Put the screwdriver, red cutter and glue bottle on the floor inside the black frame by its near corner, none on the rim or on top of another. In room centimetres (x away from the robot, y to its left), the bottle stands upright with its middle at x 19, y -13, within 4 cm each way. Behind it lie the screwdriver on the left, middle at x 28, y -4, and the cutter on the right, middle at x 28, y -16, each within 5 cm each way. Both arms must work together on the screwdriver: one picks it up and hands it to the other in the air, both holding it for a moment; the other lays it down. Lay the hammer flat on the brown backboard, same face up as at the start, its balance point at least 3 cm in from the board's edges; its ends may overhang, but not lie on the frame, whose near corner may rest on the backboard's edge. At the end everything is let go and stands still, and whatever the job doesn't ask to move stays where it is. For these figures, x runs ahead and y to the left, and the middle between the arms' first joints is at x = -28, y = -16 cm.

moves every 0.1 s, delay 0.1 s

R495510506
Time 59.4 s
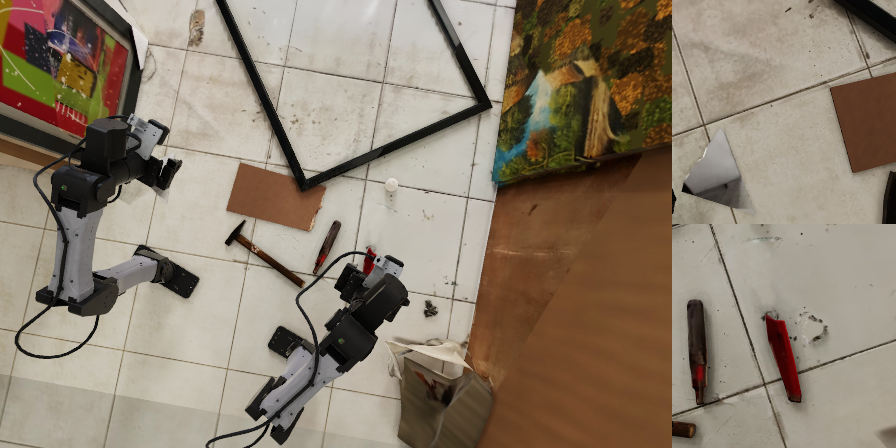C585 R523754244521590539588500452094 L404750313523587543587502450095

R490521512499499501500
R482536522498498501500
R478541529500499499500
R477543533501500498500
R480543535503502497500
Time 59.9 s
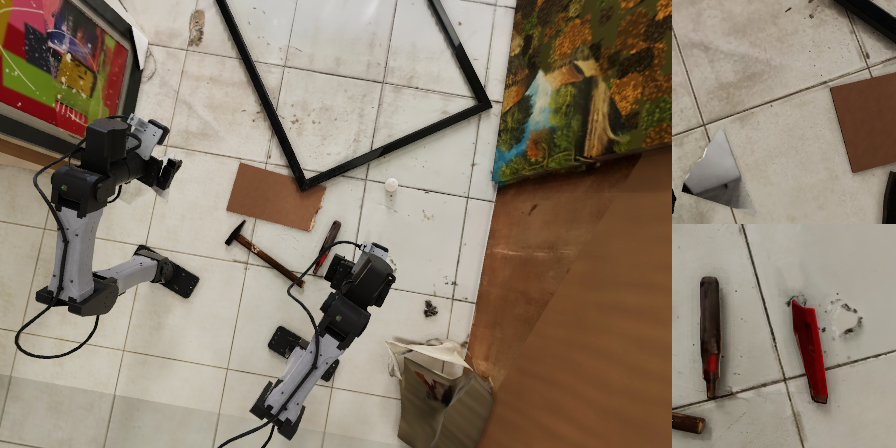C585 R513771250513594532591501459094 L404750313523587543587502450095

R483542538504503497482
R483544540504504497482
R483545541503504498484
R483548541502503499493
R485543537503503499500
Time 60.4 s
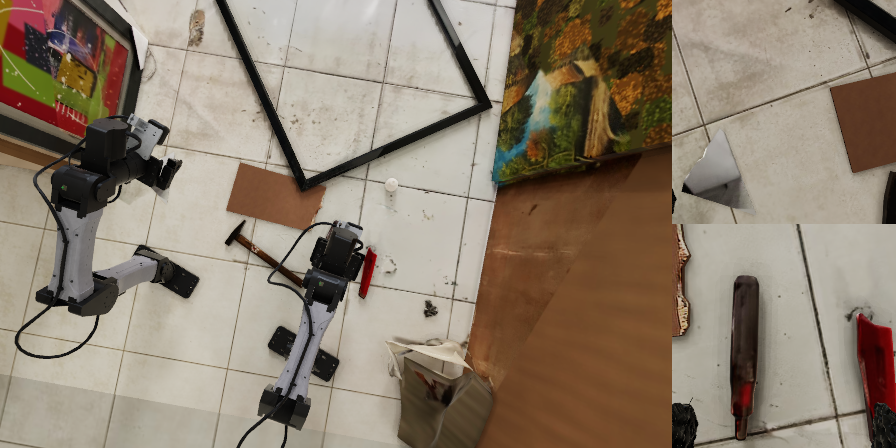C585 R502792263512595530593500463071 L404750313523587543587502450095

R487537534503503498500
R494521525504504498500
R500509516504504498500
R504501508504504498500
R503500504502504498500
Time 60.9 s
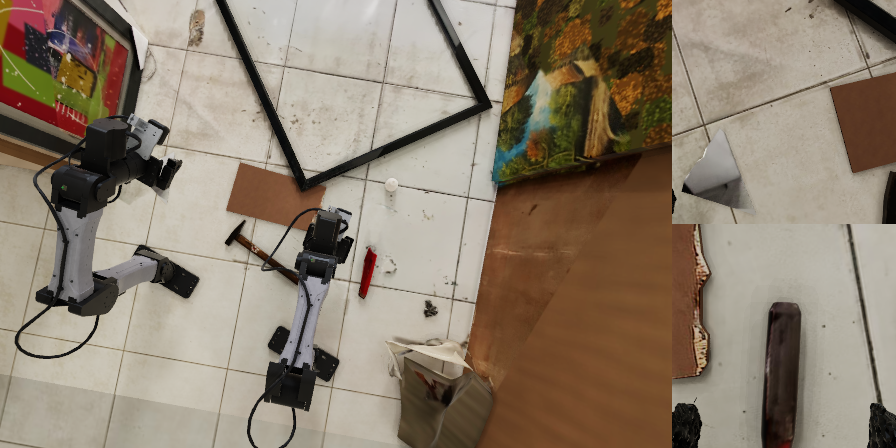C585 R499801271512594532593501463071 L404750313523587543587502450095

R502501501501503499500
R502501500500503499500
hold
hold
hold
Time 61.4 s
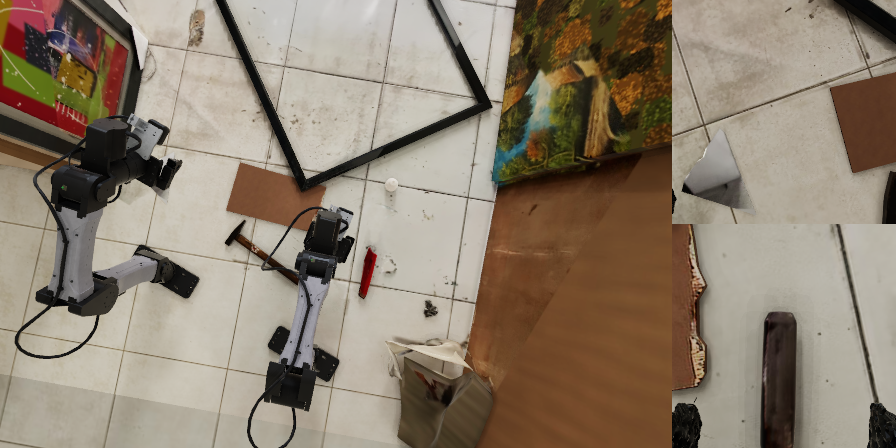C585 R499801271514594532592500460071 L404750313523587543587502450095

hold
hold
hold
R501515504
R502530508
R504544512
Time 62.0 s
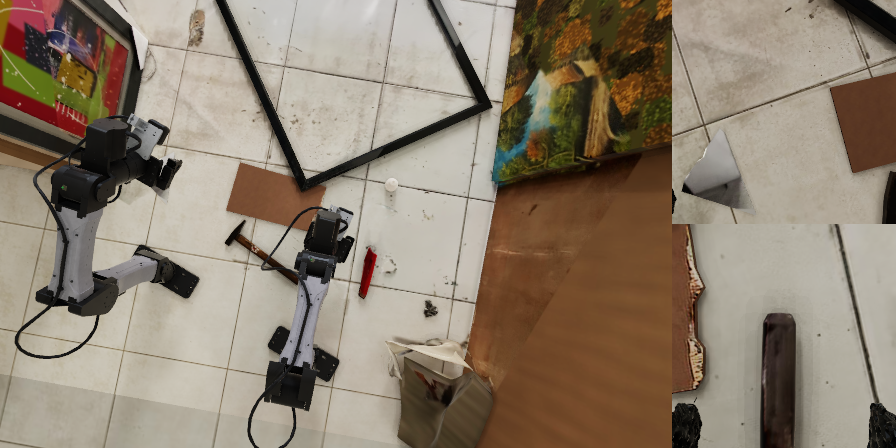C585 R499805271514594531591500460071 L404750313523587543587502450095

R505549516
R506538518503500499500
R506527519505500499500
R506515517506500498500
R505509514505500499500
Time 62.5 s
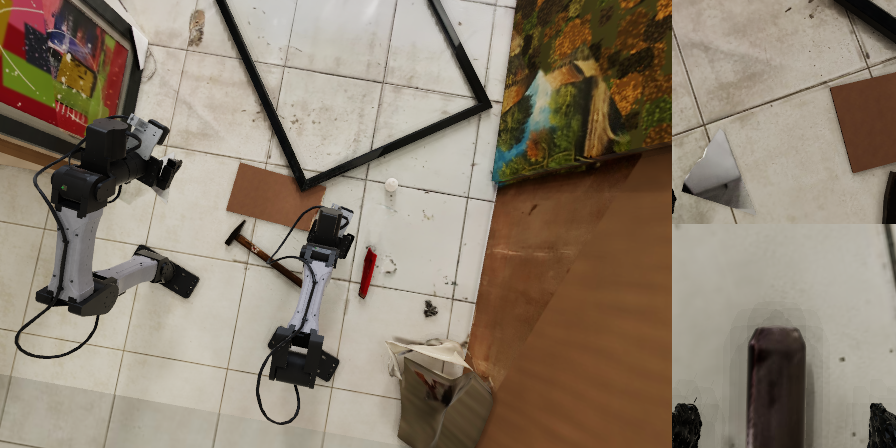C585 R501822275514594530591499459071 L404750313523587543587502450095

R504505509503500499500
R503502506
R502501503
R502501501
R502501501
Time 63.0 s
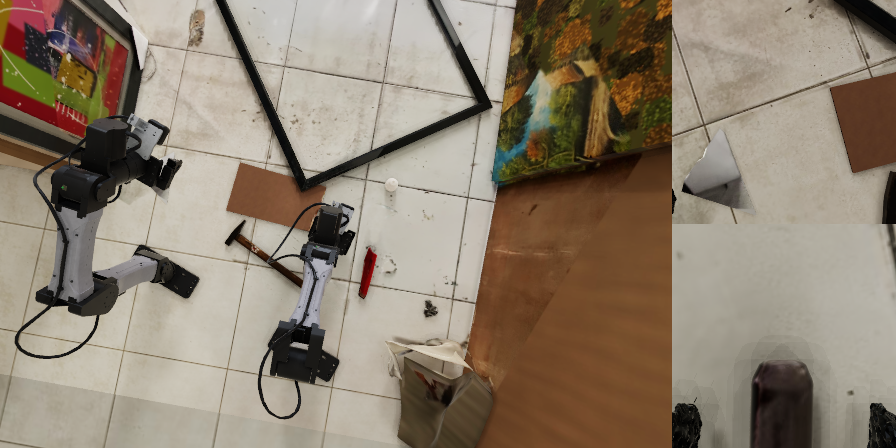C585 R501822276515594532591499459071 L404750313523587543587502450095

R501501501
R501501500500500500460
R501501500500500500460
R501500501500500500460
R501500500500500500469
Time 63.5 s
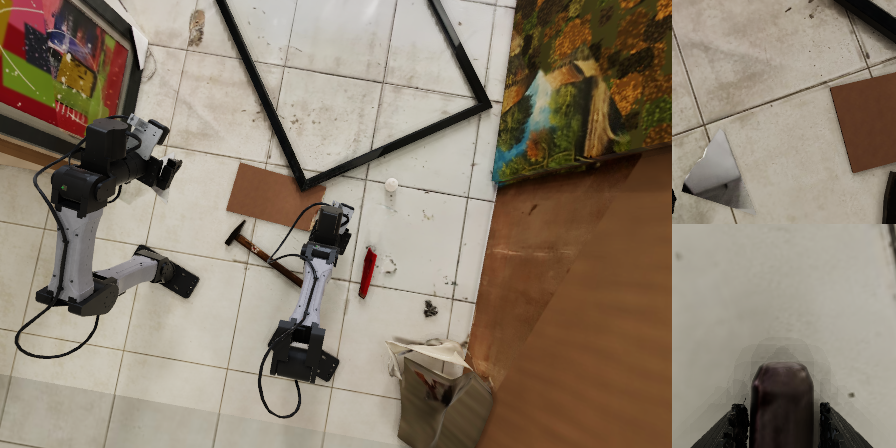C585 R501822276515594532591499459026 L404750313523587543587502450095

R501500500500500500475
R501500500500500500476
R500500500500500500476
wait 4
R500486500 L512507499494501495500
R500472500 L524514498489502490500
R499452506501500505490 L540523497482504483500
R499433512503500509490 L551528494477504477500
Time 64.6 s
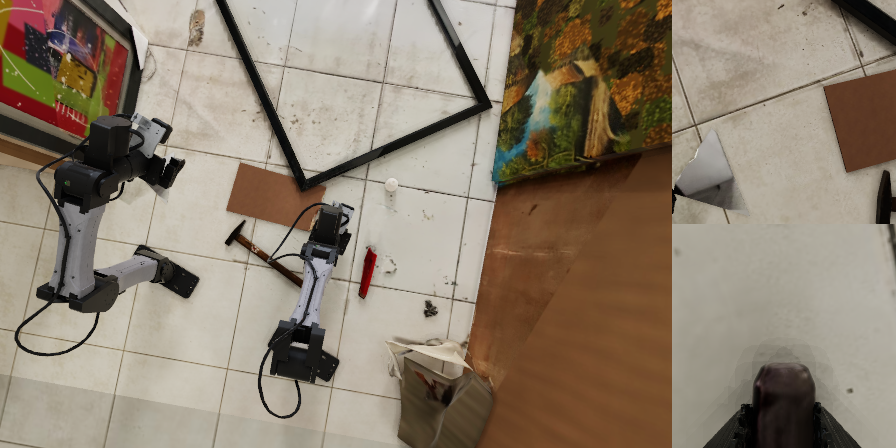C585 R501820276514594529591499459025 L408753313528589536586495448095

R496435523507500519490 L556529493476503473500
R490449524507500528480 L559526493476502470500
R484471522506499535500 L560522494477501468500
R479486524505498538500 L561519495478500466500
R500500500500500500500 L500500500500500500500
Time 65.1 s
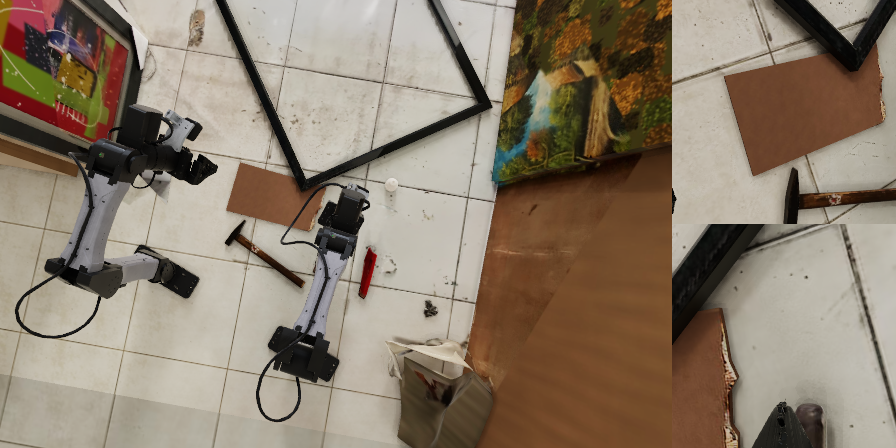C585 R505803290494591541587526457000 L426767311553584509577456454095

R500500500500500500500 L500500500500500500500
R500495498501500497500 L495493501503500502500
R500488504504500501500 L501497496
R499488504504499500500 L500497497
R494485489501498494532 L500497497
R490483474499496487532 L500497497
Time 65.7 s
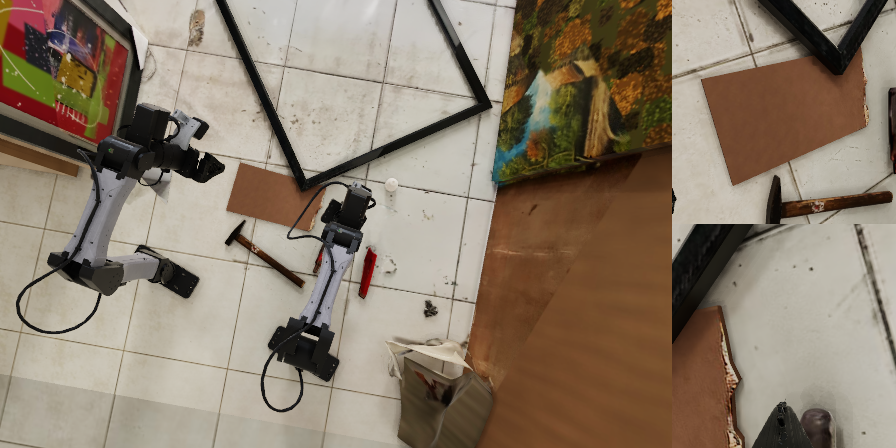C585 R505806287496593538587522455021 L426768312553585509578457455095

R486480458497495481540 L500498497
R482475451497494477538 L500498497
R489479464498496482528 L500498497
R497487477498498489510 L500497496
R503495487497500495500 L501498496
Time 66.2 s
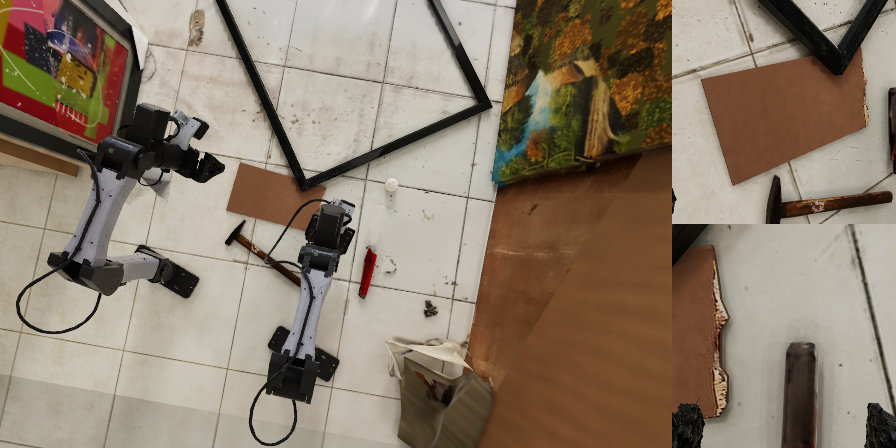C585 R500800277512592537591505460069 L426768312553585509578457455095

R502499489497499497500 L501498496
R500499489497499498500 L500498497
R499499490497499499500 L500499497
R499497492 L500500497
R499495494 L500500498
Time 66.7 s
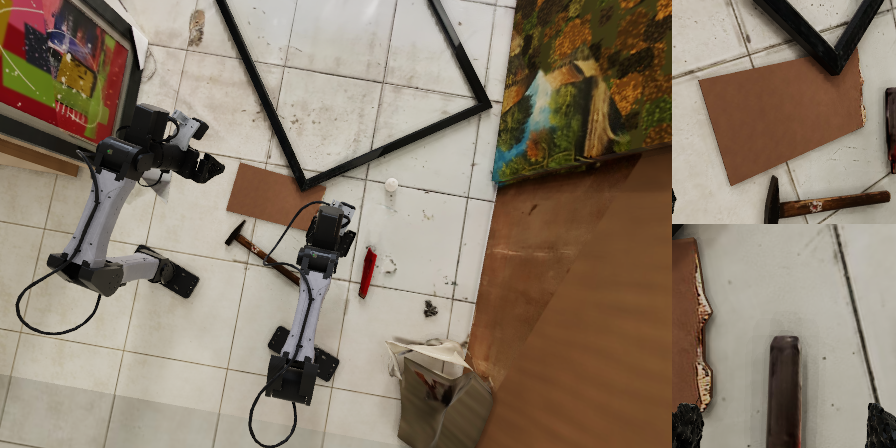C585 R500801274514593534591501460069 L427767312554584509577456454095

R499495497
R499496499
hold
hold
hold
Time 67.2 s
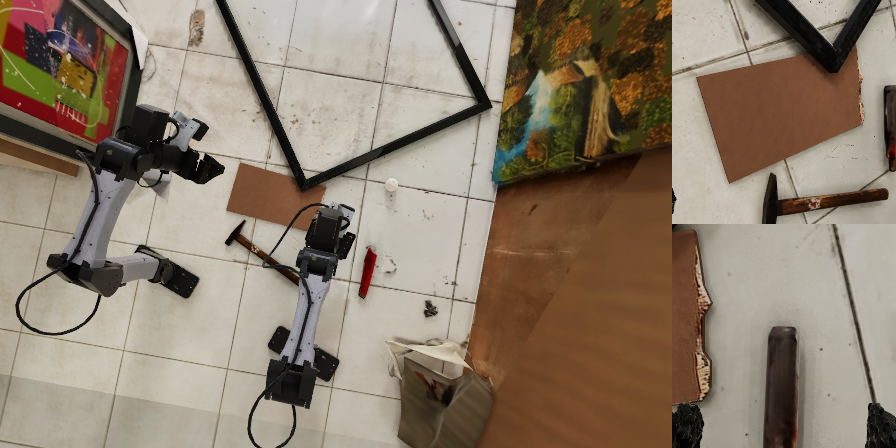C585 R500800274514593534592501460069 L427767311553584508577456454095

R500511503
R501522504
R502537507
R503546513501501500500
R504547518
R504544520503502499500
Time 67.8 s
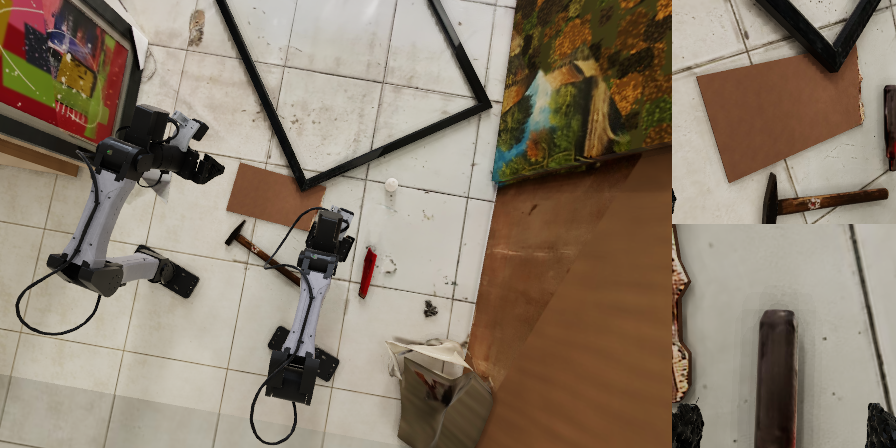C585 R500813272513595529592500460069 L427767311553584508577456454095

R504533520505502499500
R504525520505502499500
R503515518505501499500
R502510514504501499500
R501507510503501500500
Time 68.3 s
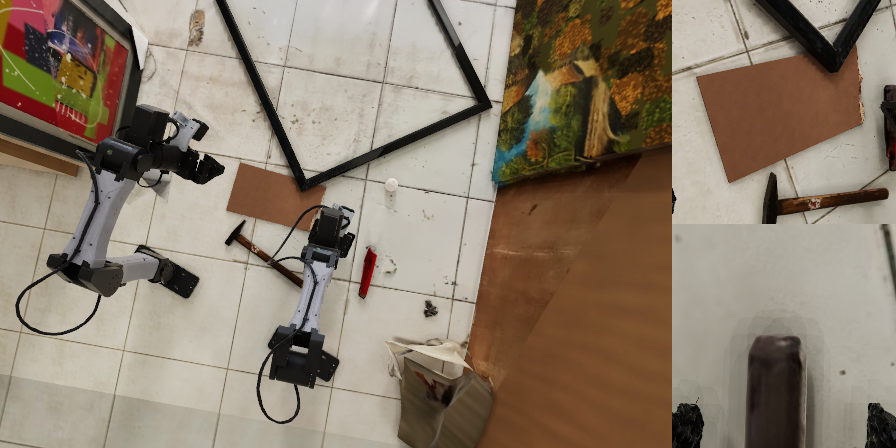C585 R501821275514594531592500460069 L427767311553584508577456454095

R500507508
R500508507
R500508506
R499507505
R499504503
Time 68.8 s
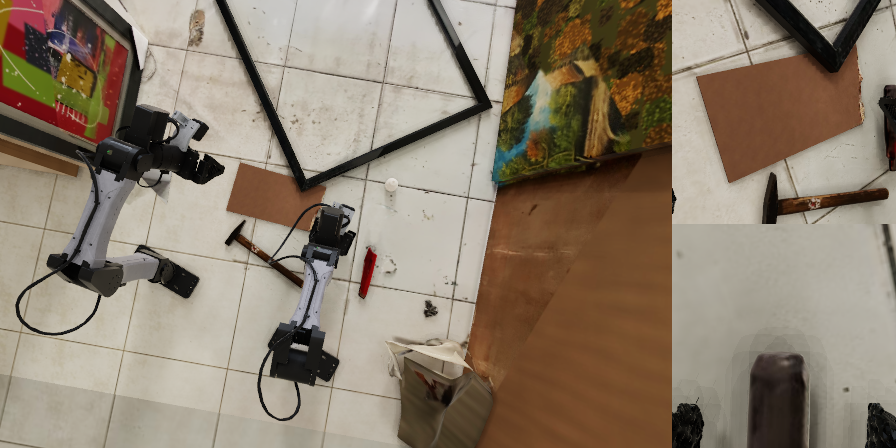C585 R501822276514594532592500460069 L427767311553584508577456454095

R499502502
hold
hold
hold
R499502499
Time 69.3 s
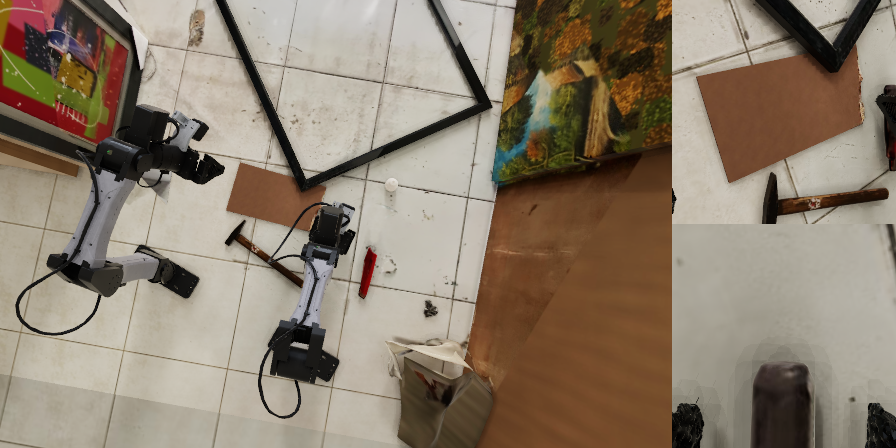C585 R501823277514593533591501459069 L427767311553584508577456454095

R499502500
R500503500
R500503500
R500503500
R500503500
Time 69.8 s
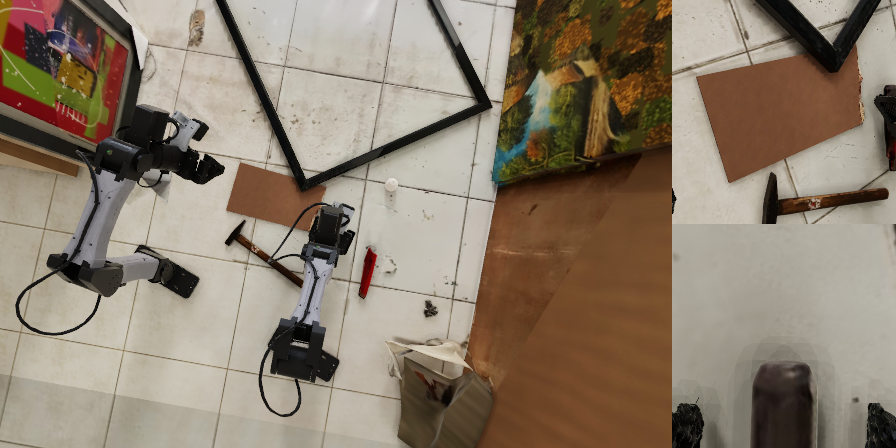C585 R501824277514594532591501459069 L427767311553584508577456454095

R500503501
R500502501
R500502501
R500502501
R500503501
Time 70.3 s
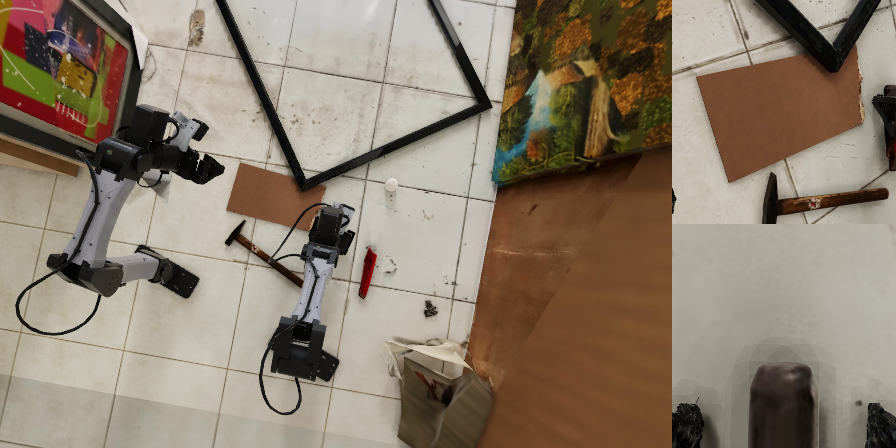C585 R501825277514593533591501459069 L427767311553584508577456454095

R500503501
R500504500
R500505499
R499505499
R500500500500500500500
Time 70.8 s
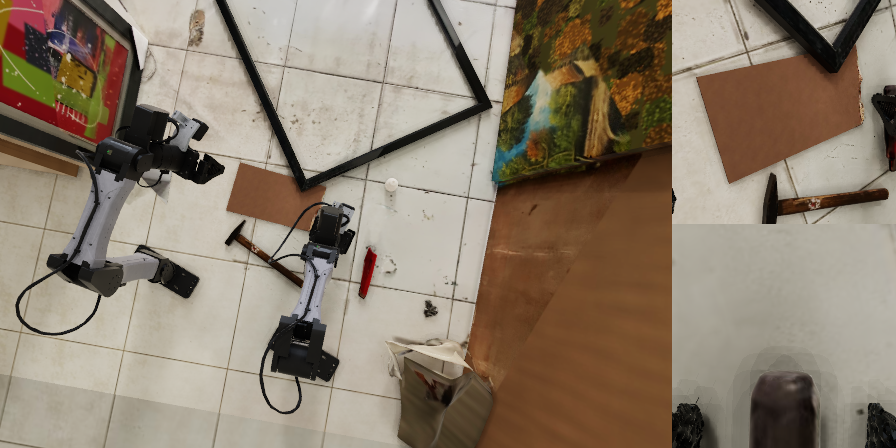C585 R501825278515593534591501459069 L427767311553584509577456454095

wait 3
R498499497498500500500
R497498493497501500500
R497498493497501500500
R498498493497501500500
R500498493497500500460
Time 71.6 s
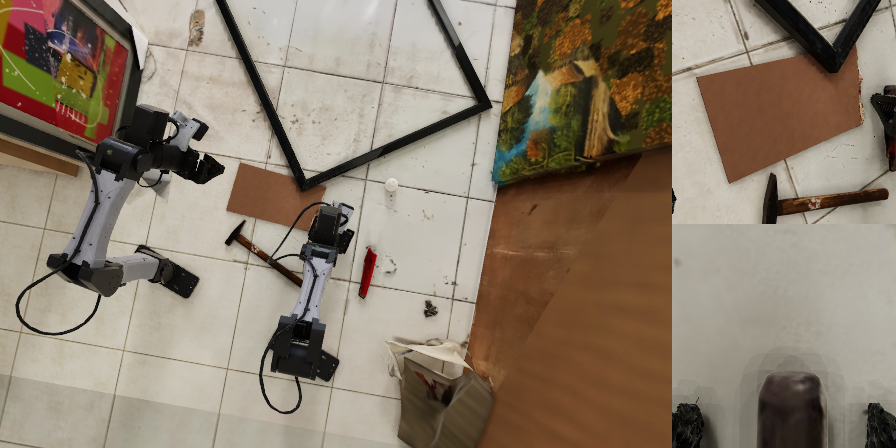C585 R501825278515593534591500459069 L427767311553584509577456454095

R500498493497500500460
R500498494498500501460
R500498496498500500470
R500498496499500500475
R500498496499500500476
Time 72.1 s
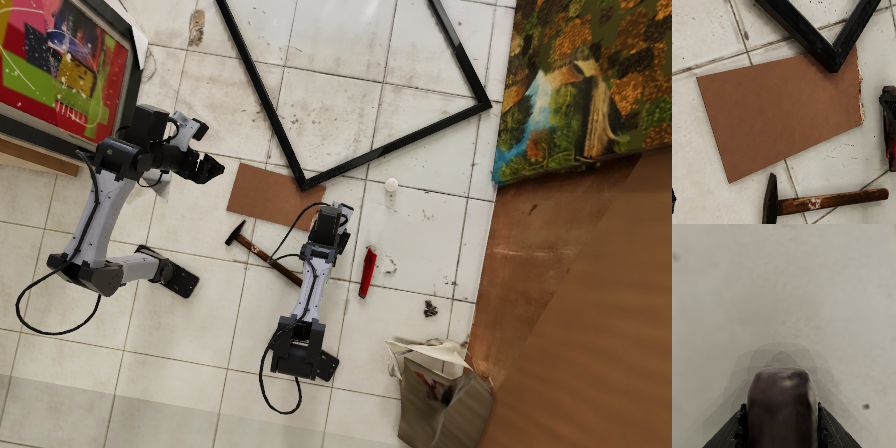C585 R500825277515593533591500458026 L427767311553584509577456454095

R501498497499500500476
R501498499
R501498501
R501498502
R501498502
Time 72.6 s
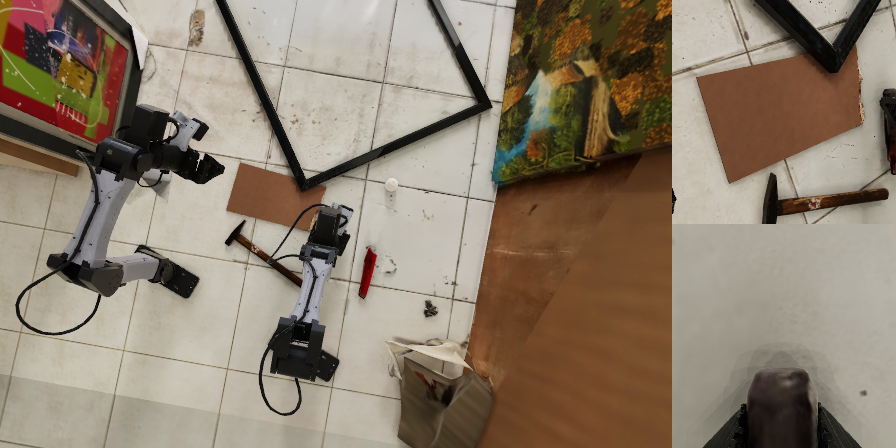C585 R500825276514594531591500458025 L427767311553584509577456454095

R501498502
R501498502
R501498502
R501498502
R501498503
R501498503
R501498503
R501498503
R500498503
R500498502
R500499502
R501499501
hold
R500499502
R500499502
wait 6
R500485501 L513507499495500493500
R500471501 L525513498490499486500
R500453506501500505490 L540521498485498478500
R499442510502500509490 L549526497480497473500
R495455516503500519490 L555524497480497468500
R489474519503499529490 L558519498482496465500
